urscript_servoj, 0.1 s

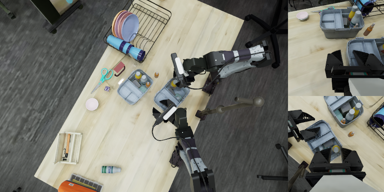R joints 34 56 51 -51 -4 -6, 217 -86 165, 42 37 -83, 66 -75 0, 36. L joints -52 52 14 3 -28 -18, 243 77 89, 81 -28 -52, -33 -94 -1, 50. Camera 239 257 1244, 9 -16 -98, -90 -45 -1
servoj([0.5970, 0.9850, 0.8934, -0.8877, -0.0633, -0.1069]) # right
rq_move(156) # right
servoj([-0.9111, 0.9151, 0.2432, 0.0487, -0.4867, -0.3178]) # left
rq_move(118) # left

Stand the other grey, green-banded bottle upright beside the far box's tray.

servoj([0.6301, 1.2187, 1.1101, -0.8675, -0.1160, -0.1873]) # right
rq_move(158) # right
servoj([-0.9138, 0.8571, 0.3320, -0.1571, -0.4893, -0.3174]) # left
rq_move(52) # left
